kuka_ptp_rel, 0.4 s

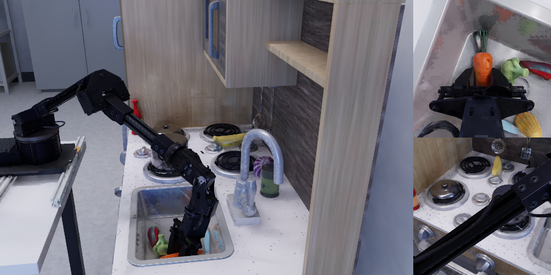R joints -39 63 -36 -18 76 -55, 313 -313 -41, -33 -13 -93, -39 92 1, 29. Camera 291 -917 457, 12 91 -39, 99 -13 0

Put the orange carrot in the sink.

PTP_REL {A1 -1.02, A2 -4.09, A3 3.85, A4 1.93, A5 -1.84, A6 1.43}
GRIP(28.1)
